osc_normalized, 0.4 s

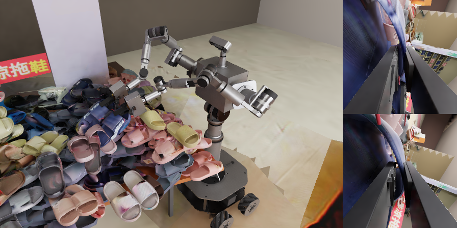R 674 -188 382, 95 7 -31, 28 30 91, 11. L 636 -86 362, 93 -18 -31, 33 12 94, 8. Camera 1066 1092 1197, -46 -68 -56, -83 56 0

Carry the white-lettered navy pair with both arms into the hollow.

[0.001, -0.010, 0.124, -0.001, -0.054, -0.012, 1.00, 0.000, 0.002, 0.175, 0.020, -0.082, 0.006, 1.00]
